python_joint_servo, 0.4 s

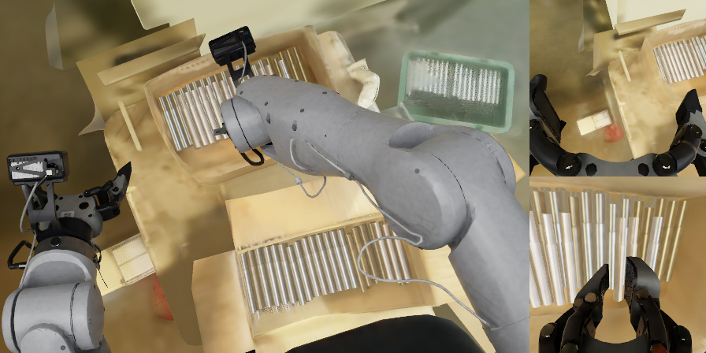R joints 10 -102 -67 -54 73 32 19, 548 -62 62, 38 -12 -92, 11 -98 18, 16. L joints 89 -85 -93 -127 77 -7 -63, 457 233 245, 81 -15 -56, -16 -99 2, 121. Camera 227 28 1170, 16 -4 -99, -26 -97 0
right.servo_j([0.171, -1.783, -1.162, -0.937, 1.278, 0.554, 0.339])
right.gripper.move(0.016)
left.servo_j([1.558, -1.480, -1.619, -2.221, 1.345, -0.115, -1.101])
left.gripper.move(0.121)

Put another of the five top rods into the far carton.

right.servo_j([0.456, -1.688, -1.048, -1.422, 1.411, 0.718, 0.134])
right.gripper.move(0.015)
